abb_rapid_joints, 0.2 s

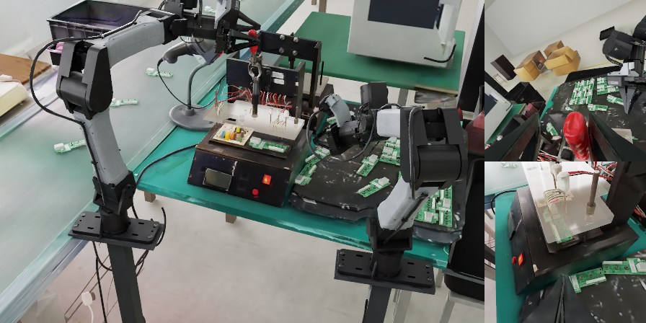R joints 15 64 35 -13 -39 -26, 261 -129 152, 39 76 -53, 87 -49 -6, 0. L joints -20 82 80 -15 55 40, 321 46 388, 24 -96 -16, -89 -15 -44, 44. Camera -876 -176 883, 80 17 -58, 21 -98 0
T_ROB_R: MoveAbsJ [15.4,64.5,34.9,-13.1,-38.8,-25.9], vmax, fine, tool0;
T_ROB_R: g_MoveTo 0.0;
T_ROB_L: MoveAbsJ [-20.3,81.8,80.3,-14.7,54.7,39.9], vmax, fine, tool0;
T_ROB_L: g_MoveTo 44.3;

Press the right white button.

T_ROB_R: MoveAbsJ [8.9,71.7,40.0,-22.3,-51.0,-46.5], vmax, fine, tool0;
T_ROB_L: MoveAbsJ [-18.8,88.5,86.6,-14.8,50.2,19.0], vmax, fine, tool0;
T_ROB_L: g_MoveTo 43.6;
